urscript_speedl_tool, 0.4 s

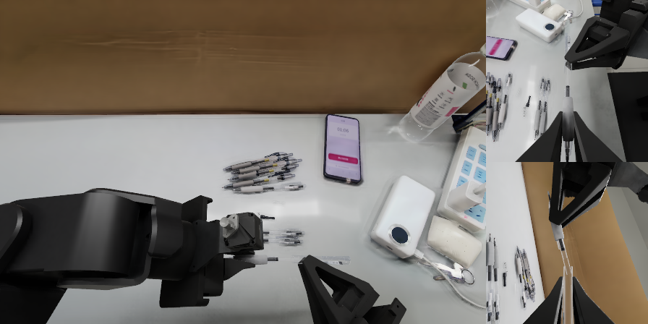R 103 354 51, -64 -11 76, 24 -97 6, 10. L 21 345 58, 75 66 2, 2 1 -100, 11. Camera 485, 5 87 49, 100 -5 0

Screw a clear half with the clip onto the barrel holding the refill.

speedl(in_tool([0.001, -0.001, 0.003, 0.07, -0.01, -0.07]), a=5) # right
rq_move(247) # right
speedl(in_tool([0.000, 0.000, 0.000, 0.00, 0.00, 0.00]), a=5) # left
rq_move(242) # left
